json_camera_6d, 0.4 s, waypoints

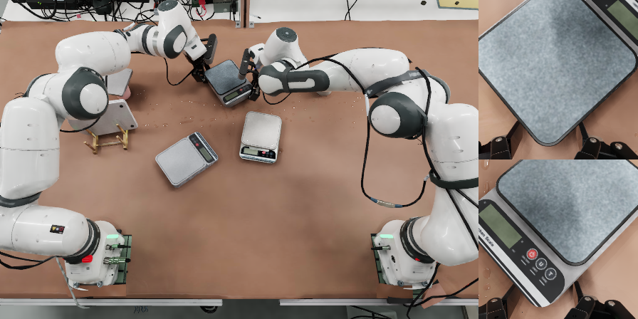R 52 -288 1213, -29 29 91, 20 -91 35, 65. L -140 -362 1232, 26 40 88, -17 92 -36, 65. Camera 1036, 0 -36 -93
{"right": {"position": [0.052, -0.288, 1.213], "rotation": [-0.937, -0.280, -0.206, 0.196, -0.915, 0.354], "gripper": 0.065}, "left": {"position": [-0.140, -0.362, 1.232], "rotation": [0.949, 0.059, -0.310, -0.175, 0.916, -0.360], "gripper": 0.065}}

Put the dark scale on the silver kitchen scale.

{"right": {"position": [0.028, -0.299, 1.195], "rotation": [-0.918, -0.302, -0.257, 0.208, -0.918, 0.337], "gripper": 0.065}, "left": {"position": [-0.112, -0.355, 1.219], "rotation": [0.934, 0.061, -0.352, -0.196, 0.911, -0.364], "gripper": 0.065}}
